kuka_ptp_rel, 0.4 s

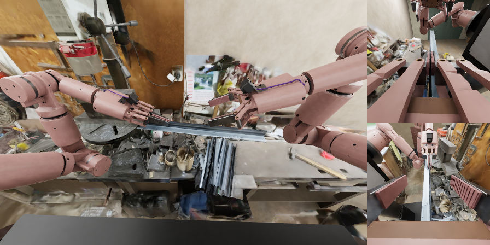R joints -29 81 105 -123 87 118 5, 335 -65 555, 11 88 -47, 99 -13 0, 81. L joints -135 -103 88 -129 -73 109 9, 353 63 504, -12 -94 -33, -99 12 2, 3. Torso joints 270. Base. Head 0 41. Camera 60 -2 758, 75 1 -66, 3 -100 1

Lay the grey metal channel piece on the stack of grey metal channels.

L: PTP_REL {A1 -0.22, A2 -1.31, A3 1.08, A4 0.00, A5 0.64, A6 -0.25, A7 0.27}
L: GRIP(0.0)
